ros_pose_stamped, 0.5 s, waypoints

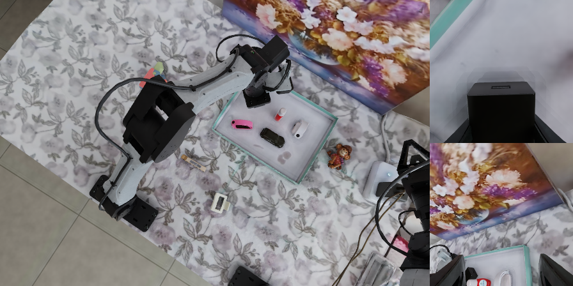R 443 -278 250, 83 37 -42, 1 -76 -65, 58. L 472 68 29, 18 -19 -97, -72 -69 0, 40. Camera 161 21 769, 16 11 -98, 53 -85 -1
right_pose: {position: {x: 0.4427, y: -0.2778, z: 0.2495}, orientation: {x: -0.827, y: 0.158, z: -0.443, w: 0.307}}
right_gripper: {position: 0.0579}
left_pose: {position: {x: 0.4723, y: 0.0678, z: 0.0290}, orientation: {x: 0.911, y: -0.390, z: 0.120, w: 0.051}}
left_gripper: {position: 0.0403}

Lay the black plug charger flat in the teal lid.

right_pose: {position: {x: 0.4425, y: -0.2776, z: 0.2493}, orientation: {x: -0.827, y: 0.159, z: -0.443, w: 0.307}}
right_gripper: {position: 0.0577}
left_pose: {position: {x: 0.4714, y: 0.0678, z: 0.0277}, orientation: {x: 0.911, y: -0.390, z: 0.119, w: 0.052}}
left_gripper: {position: 0.0685}
